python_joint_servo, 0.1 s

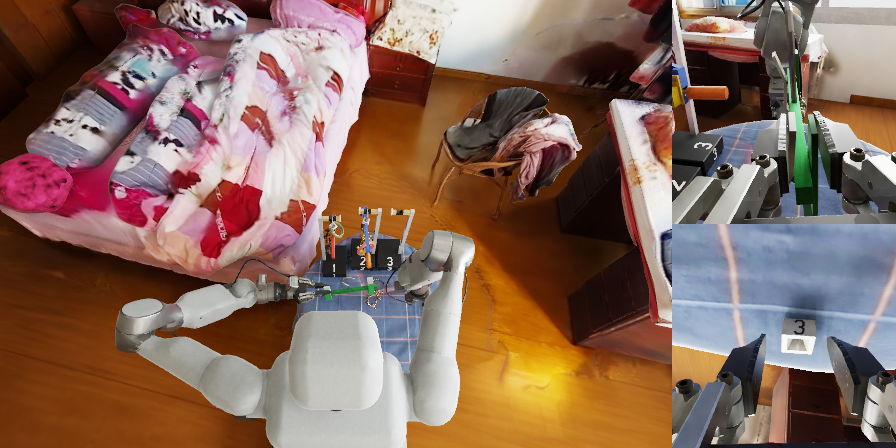R joints 44 77 -145 92 66 -31 -21, 401 -383 31, -2 -48 -88, 100 4 -5, 43. L joints -20 -26 95 -103 -76 -33 41, 367 39 274, 10 -99 -11, -99 -11 10, 17. Camera -100 -13 1442, 53 2 -84, 2 -100 -1
right.servo_j([0.771, 1.340, -2.528, 1.613, 1.158, -0.539, -0.358])
right.gripper.move(0.043)
left.servo_j([-0.348, -0.453, 1.652, -1.792, -1.319, -0.582, 0.708])
left.gripper.move(0.017)

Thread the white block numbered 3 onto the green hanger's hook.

right.servo_j([0.753, 1.335, -2.532, 1.597, 1.155, -0.534, -0.354])
right.gripper.move(0.044)
left.gripper.move(0.000)
